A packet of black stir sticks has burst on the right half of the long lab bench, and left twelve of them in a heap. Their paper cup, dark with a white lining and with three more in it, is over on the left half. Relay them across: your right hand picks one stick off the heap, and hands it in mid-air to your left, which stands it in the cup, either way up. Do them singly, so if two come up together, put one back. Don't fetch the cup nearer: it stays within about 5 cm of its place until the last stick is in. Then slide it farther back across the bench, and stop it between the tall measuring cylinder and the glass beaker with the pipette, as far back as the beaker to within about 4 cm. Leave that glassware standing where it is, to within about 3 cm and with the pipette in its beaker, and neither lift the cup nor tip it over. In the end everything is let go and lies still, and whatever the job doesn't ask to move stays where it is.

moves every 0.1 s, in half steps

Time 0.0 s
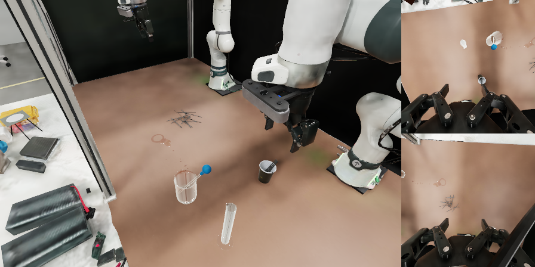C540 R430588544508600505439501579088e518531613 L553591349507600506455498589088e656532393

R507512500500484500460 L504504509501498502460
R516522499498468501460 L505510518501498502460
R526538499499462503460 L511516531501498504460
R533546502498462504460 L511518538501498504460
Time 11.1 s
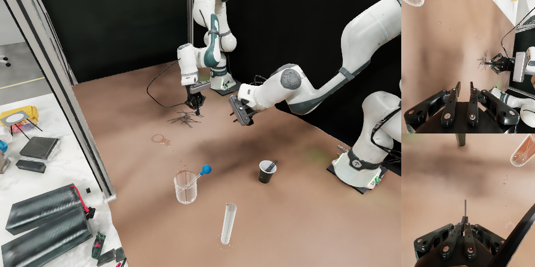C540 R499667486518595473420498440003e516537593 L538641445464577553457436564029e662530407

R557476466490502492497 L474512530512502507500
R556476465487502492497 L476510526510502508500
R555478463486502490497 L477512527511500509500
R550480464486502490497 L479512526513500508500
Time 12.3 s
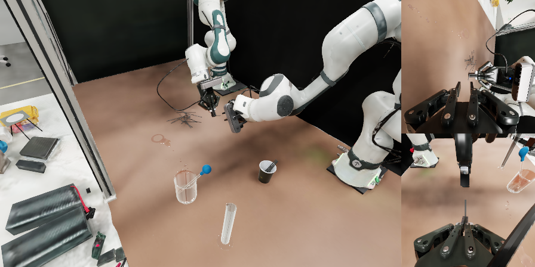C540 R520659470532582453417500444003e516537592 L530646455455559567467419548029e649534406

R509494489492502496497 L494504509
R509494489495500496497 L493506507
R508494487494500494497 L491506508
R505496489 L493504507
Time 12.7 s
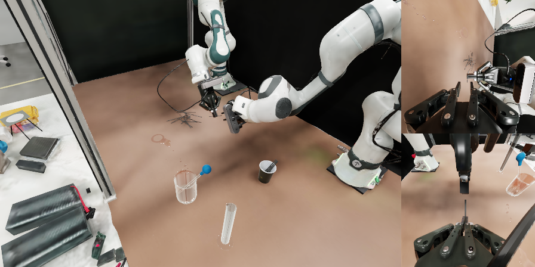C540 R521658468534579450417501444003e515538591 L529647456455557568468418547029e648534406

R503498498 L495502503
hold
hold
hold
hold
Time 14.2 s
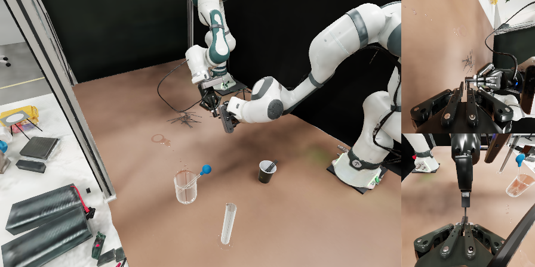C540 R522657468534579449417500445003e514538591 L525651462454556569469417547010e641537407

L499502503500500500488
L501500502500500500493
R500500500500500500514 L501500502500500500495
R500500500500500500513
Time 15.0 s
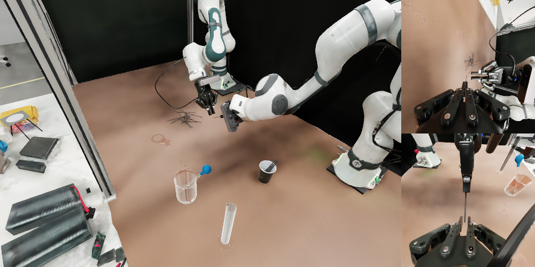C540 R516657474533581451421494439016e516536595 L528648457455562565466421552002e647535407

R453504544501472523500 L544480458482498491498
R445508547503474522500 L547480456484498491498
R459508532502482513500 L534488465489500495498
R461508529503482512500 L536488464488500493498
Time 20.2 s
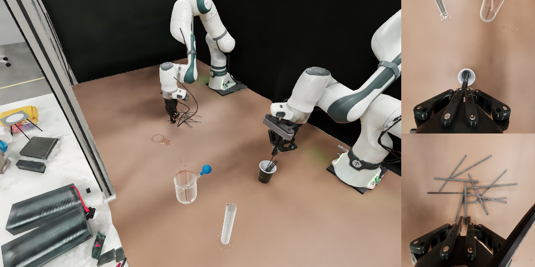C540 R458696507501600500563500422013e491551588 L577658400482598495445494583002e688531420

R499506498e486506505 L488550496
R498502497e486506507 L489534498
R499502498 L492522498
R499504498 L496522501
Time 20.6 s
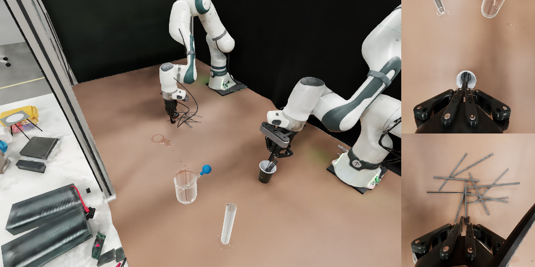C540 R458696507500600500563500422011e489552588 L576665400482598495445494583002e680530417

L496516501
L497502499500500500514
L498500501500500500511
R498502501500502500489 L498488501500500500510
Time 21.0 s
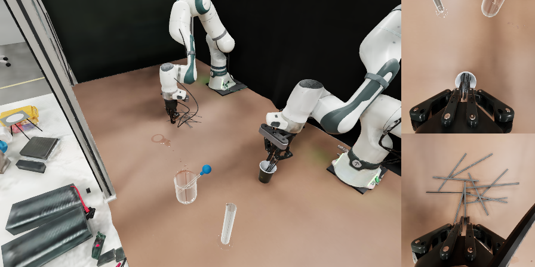C540 R458697507500600500563500422010e489552588 L575666399482598495445494583014e678529416

R498502501500500500489 L498476501
R498490501500500500491 L494462509504500502500
R500478500 L491458516509502503500
R503452501 L486460522514502503516
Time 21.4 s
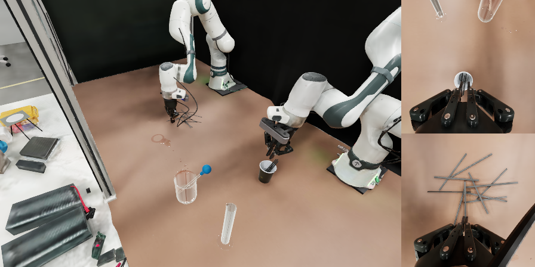C540 R457694507500600500563500422002e490551589 L574659401480598498445491583015e683530417

R507434500499504498500 L482460524515502504516
R523434494494518494498e524466535 L475458531516502506513
R535444488490530492498e522470533 L473458535516502506500
R551458482489534491498 L469460540515502504500
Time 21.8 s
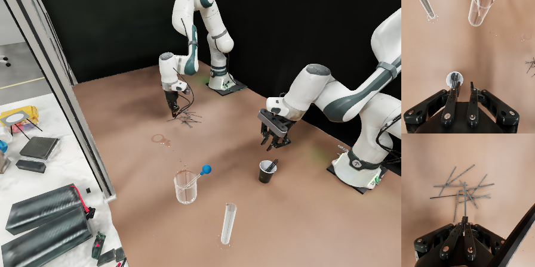C540 R462682505504600495549494413002e495545595 L568650407476597508446480582030e687530416

R558460478489532491498 L466462542515502504500
R542472484494520494498 L479478529511502502500
R540476485496520493498 L477482527511502502500
R548476477493528490498 L469478533512502504500
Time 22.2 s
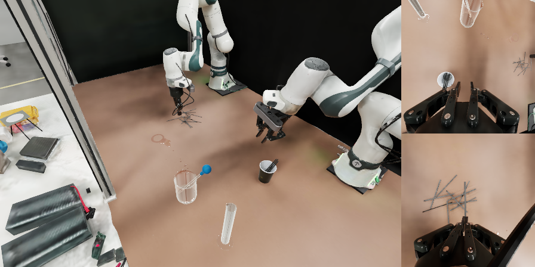C540 R472677500508599489532487406002e499541596 L563644414473595516448472581030e686530414

R544476480493520493498 L472478533512502504500
R545476484494520494498 L474482532511502502500
R549480479493528490498 L470482535512502504500
R544484480494520492498 L472482533509502503500
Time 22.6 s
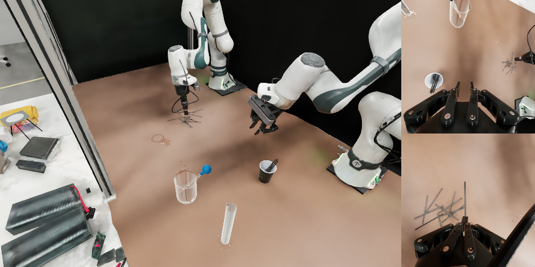C540 R482672495512598483514481403002e504539597 L557640421471593523449465579030e683529413

R544480482496520491498 L472486531511502502500
R549478476495528489498 L469486536512502504500
R543482478494520492498 L470486535512502504500
R544484480494520492498 L471490532511502505500
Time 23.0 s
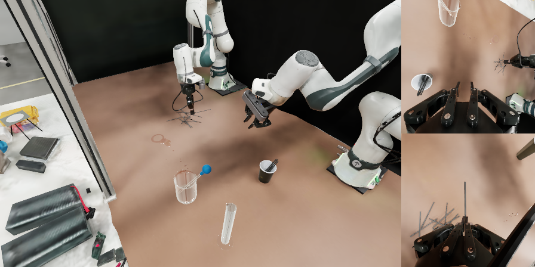C540 R490669491515596478500478402002e507538597 L552637427469591529451459577030e680529411

R548484475495528486498 L467488537512502504500
R542486476496520491498 L471490536509502503500
R545484477496520491498 L471494532509502503500
R547482473495528486498 L469494533513500505500
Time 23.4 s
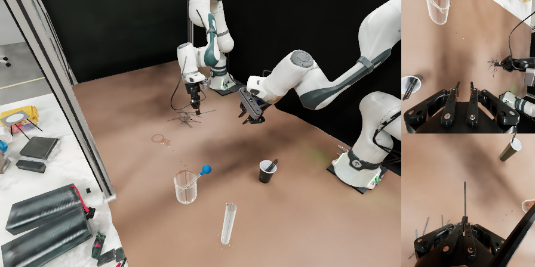C540 R500666485519594472478476405002e509537596 L546635434467587536453451574030e675529410

R543484478496520491498 L472494533511502505500
R543486478498520489498 L473500528509502503500
R544484472497530485498 L472498531512502504500
R553482464495532479498 L468498539516502506500
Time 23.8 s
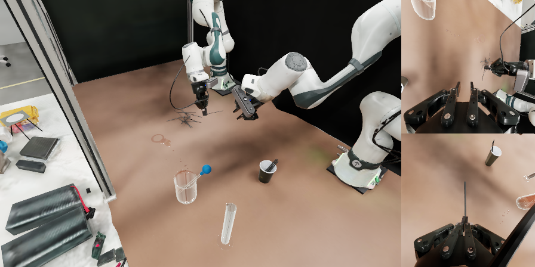C540 R508663480522592467461477411002e511537596 L541634440465583543455445571030e671529409

R550484466495530479498 L471506532516502506500
R522492483497518488498 L484506516511500505500
R516492484498518489498 L486502515511500505500
R520490484499524484498 L485502517511502505500
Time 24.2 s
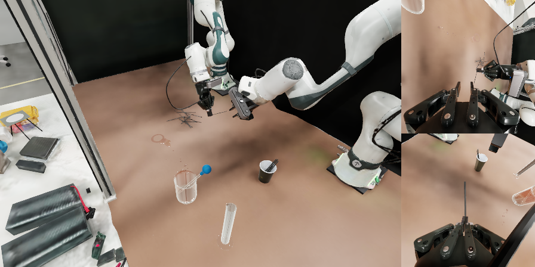C540 R514661475526588461443481420002e511538594 L538635445462578550457438566030e666530408

R520490484498516487498 L487504513509502503500
R514492488498518487498 L488508511509502503500
R511494488499522484498 L489504512511502505500
R514494488498518487498 L490506514511502505500
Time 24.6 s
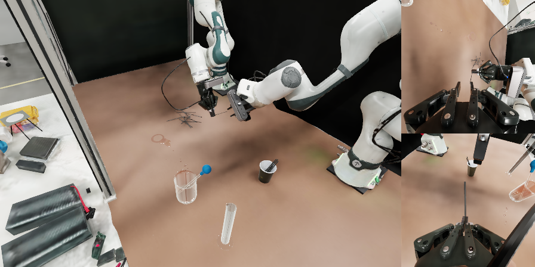C540 R518659472530584455429488431002e510538594 L535636448461573556460432561030e663530408

R512496489498516487498 L490506510509500503500
R509492489499518484498 L491504508509500503500
R509492489499518484498 L492504510511502505500
R508494490498516487498 L492508510507502503500
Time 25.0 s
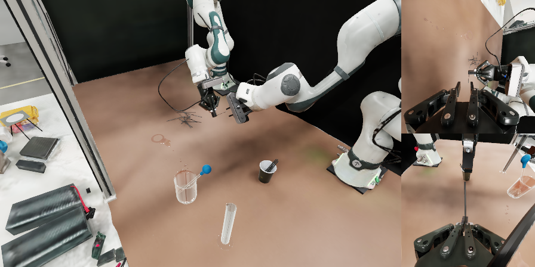C540 R520658469533581451420497440002e507539593 L534637450459568561462427557030e660531407

R509494489499514488498 L491508508
R507496493500510493498 L493506504
R503496498 L497504502
hold
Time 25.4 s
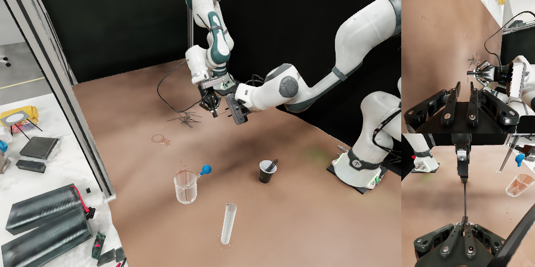C540 R521657468534579449417500445002e506540593 L533637450460568561462427557030e659531407

hold
hold
hold
hold
hold
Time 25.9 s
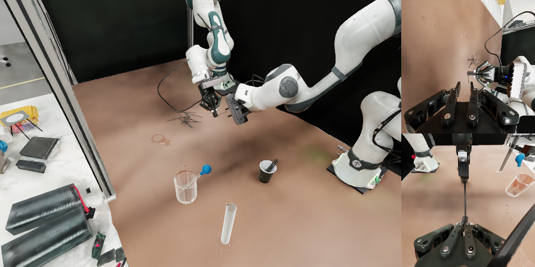C540 R522657468534579449417500445002e507540593 L533638451459568561462427557030e658531407

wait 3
L489506512499500498492
L478514525498500497492
L476520528498500497486
L483520521499500498492
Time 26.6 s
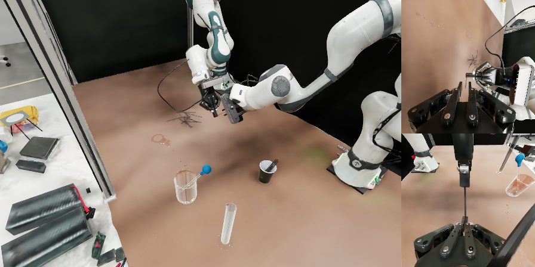C540 R522657468534579449417500445002e507540593 L530640455461569561462428557020e653532407

L494510509500500500488
L496502505498500501494
L498500501498500501487
L501500502500500500492
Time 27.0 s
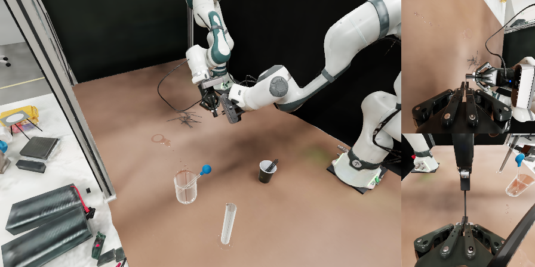C540 R522657468534579449417500445002e507540593 L529641456460569560462428558005e652533407

R500500500500500500514 L501502502500500500493
R500500500500500500514
R488498515500500500513 L509490489496500498500
R476496533 L518480476495498496500
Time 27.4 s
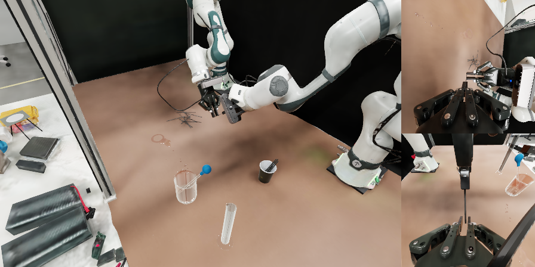C540 R520657470533579449416500445016e508539594 L529641455460570559461429559002e653533407

R464498554505498504500 L529472464489498495498
R463498559509498506500 L537476463487500495498
R473498545509500506500 L531486471488500493498
R473502545509500506500 L532490469489500495498
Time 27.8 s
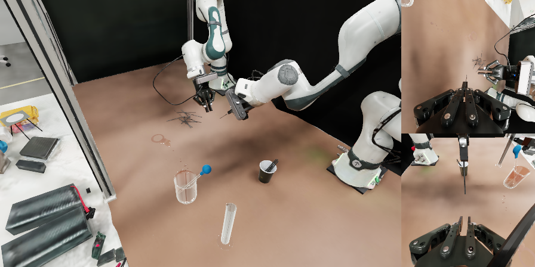C540 R513657480530583453416499445016e515534601 L535636448462576553459435564002e663530408

R466508550511500505500 L536492461489498495498
R457508561511498505500 L543488456488498493498
R459508557509498506500 L547488459488500493498
R460510556509500506500 L544494458487498495498
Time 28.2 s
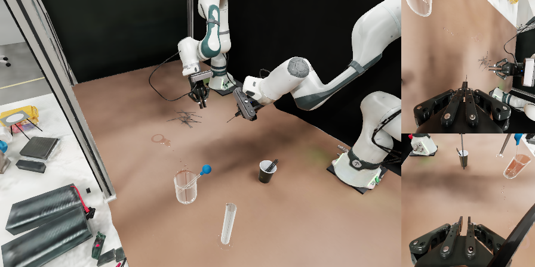C540 R505658491527587458417500445016e521532604 L542634441464581547457441568002e671529408

R462512557509500506500 L545500455487498495498
R462512557511498505500 L546498457487498495498
R459514557511498505500 L546498457488498493498
R459516557509498506500 L546500457488498493498
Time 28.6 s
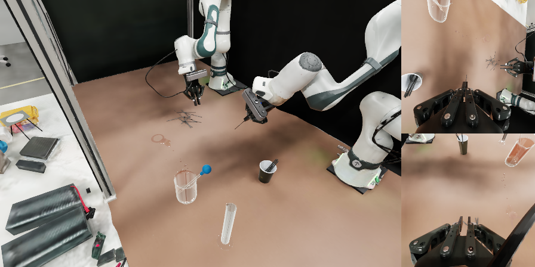C540 R496662504523591465417500445016e528531606 L552634431467586538453450573002e681529410

R458518555509500506500 L547502459488500493498
R460520556510500508500 L546502457487500495498
R462520555512498507500 L544502458488498496498
R459522554511500505500 L544504458488498496498
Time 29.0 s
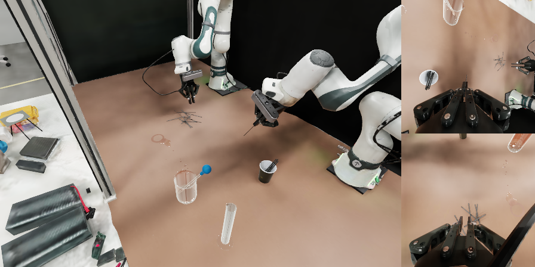C540 R487666516518594472417500445016e529530607 L560634422469590530452458577002e690530413

R459524554509500506500 L546506457487498495498
R461526553509500506500 L546506457488498493498
R464530551510498508500 L540506463487498495498
R462532547512498507500 L537506465487498495498
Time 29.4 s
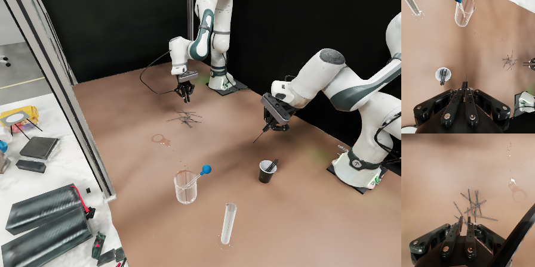C540 R480672527514597479417500444016e526530608 L568636414472593522450466580002e697532416

R461536546509500506500 L534506468487498495498
R463542545510500508500 L534506465486498493498
R468542541511500509500 L532506469484498494498
R479530526509500506500 L523504477488498496498
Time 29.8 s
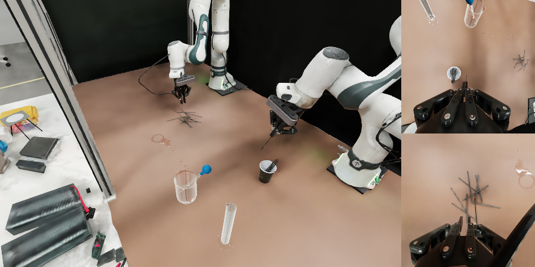C540 R473680536509599486417500445016e518532608 L574637408475596513448476582002e701534419

R482526517509500506500 L519502482489496495498
R486526515511500505500 L520504479488496493498
R489530512509500506500 L518504480487498495498
R490524507508500504500 L514502485488498496498
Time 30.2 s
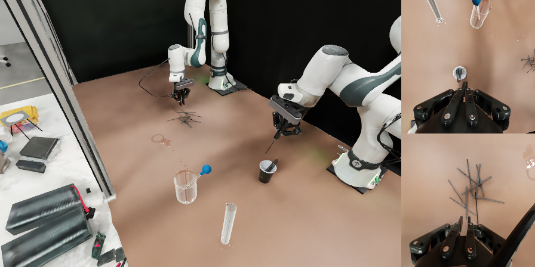C540 R470685540505600492417500445016e511533608 L577637405478597505446484583002e703535422

R491518504509500506500 L514504485488498496498
R496516501509498506500 L511502488489498495498
R495516503506498506500 L509502489492498496498
R495516503505500504500 L509502489492498496498
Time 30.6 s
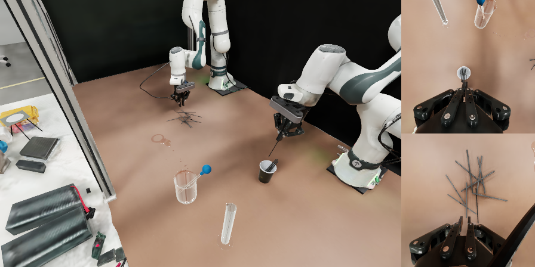C540 R470688541502600497417500444016e507535607 L579638403481598499446490583002e704536424

R497516499505500504500 L509500489493498497498
R498516497 L509500489493498497498
R496510498504500502500 L508500490
R496504498 L506502494
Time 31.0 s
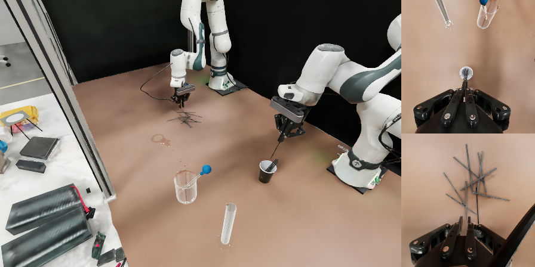C540 R469690541500600500417500444016e505536606 L580638401482598496445494583002e704536426

L502500496
hold
hold
hold
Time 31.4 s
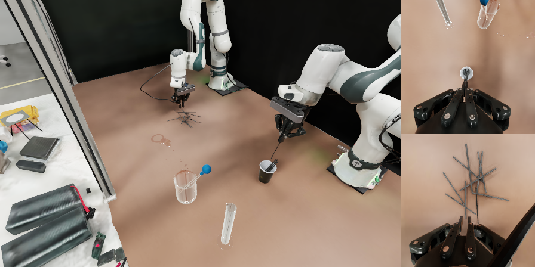C540 R469690541500600500417500444016e505536606 L580638401482598495445494583002e704536426

hold
hold
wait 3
R499514503 L497524499
R499528503 L493550497
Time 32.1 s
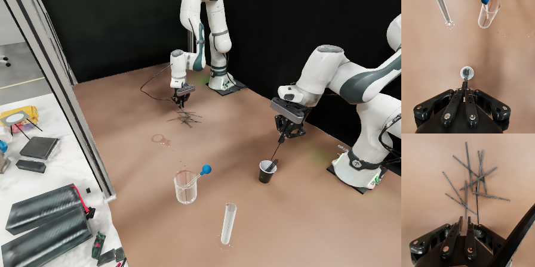C540 R469692541500600501417500444016e504536605 L580641401482598495445495583002e703536425

R500530500 L486572497
R499518498 L481572496
R499506498 L482560498
R501504497500500500495 L484560498
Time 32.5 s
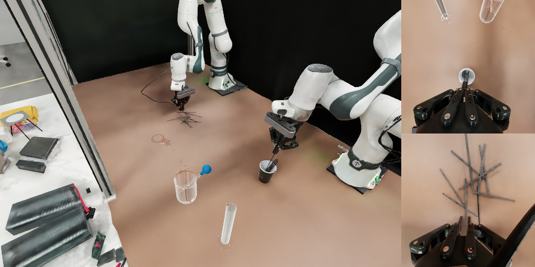C540 R469695541500600501417500444016e500539604 L578655400482598495445494583002e691532421

R499506498500500500495 L486566497
R497504499498500501495 L489550498
R500504500 L489534498
R502504499 L492522498
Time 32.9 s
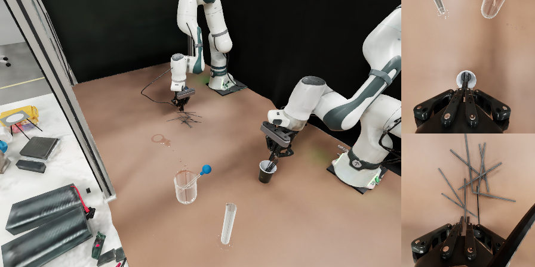C540 R469696541500600500417500444011e499539603 L576663400482598495445494583002e681530418

L493522500
R500502500 L494518499
L496504498500500500514
R502502499 L497498502500500500511
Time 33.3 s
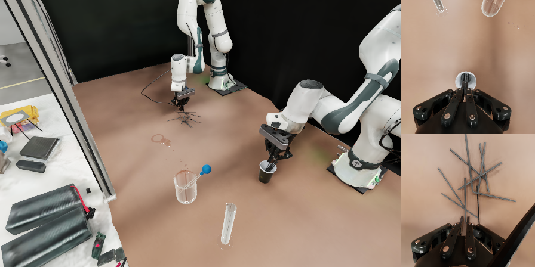C540 R469696541499600500417500444011e499539603 L575666399482598495445494583009e678530416

R502502499499500498489 L497486502500500500510
R502502499499500498489 L497476502
R503490501499500498491 L494460509507502503500
R504478502 L490454517512502504500
